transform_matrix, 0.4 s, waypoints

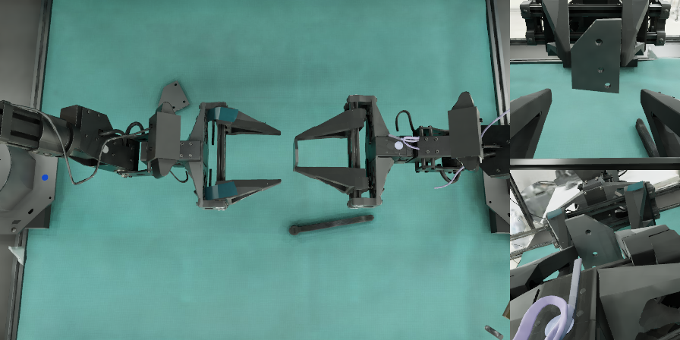R 4 -47 199, 0 100 -1, 100 0 1, 37. L 4 -2 179, 0 -100 0, -100 0 -1, 65. Camera -142 7 805, 20 2 -98, 1 -100 -2
right matrix: -0.011 1.000 -0.002 0.004 0.009 0.002 1.000 -0.047 1.000 0.011 -0.009 0.199; gripper: 0.037
left matrix: -0.006 -1.000 -0.002 0.004 0.002 0.002 -1.000 -0.002 1.000 -0.006 0.002 0.179; gripper: 0.065

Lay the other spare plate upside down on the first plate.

right matrix: -0.008 1.000 -0.005 0.002 0.002 0.005 1.000 -0.046 1.000 0.008 -0.002 0.201; gripper: 0.000
left matrix: 0.001 -1.000 -0.002 0.004 0.001 0.002 -1.000 -0.030 1.000 0.001 0.001 0.178
